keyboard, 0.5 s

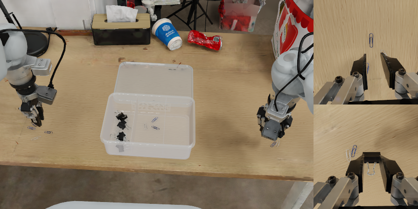R 342 808 590, 9 98 16, -89 0 46, 24. L -348 808 632, 0 100 0, -6 0 -100, 20. Camera 865, 1 75 66, 100 -1 0

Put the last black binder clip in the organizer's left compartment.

R> a38 r12 w3 i2 q1 j1 x24 L> x1
